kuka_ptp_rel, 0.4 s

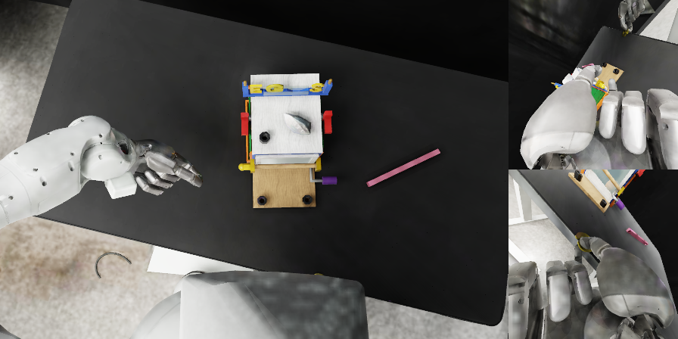R joints -20 -56 45 111 12 -30 15, 161 -130 1, 72 65 -23, 31 0 95, 3, tips -39 -88 191, -38 -96 191, -24 -78 96, -5 -82 91, 16 -87 80. L joints 61 -64 1 91 -7 24 -30, 319 186 151, -33 -93 -18, 13 14 -98, 27, tips -45 77 196, -44 112 196, -25 77 99, -5 79 94, 14 83 85. Camera 245 48 1012, 15 4 -99, 24 -97 0

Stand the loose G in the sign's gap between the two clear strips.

R: PTP_REL {A1 -0.95, A2 -1.82, A3 1.16, A4 3.50, A5 1.26, A6 -1.81, A7 0.60}
R: GRIP(0.0)
L: GRIP(28.0)
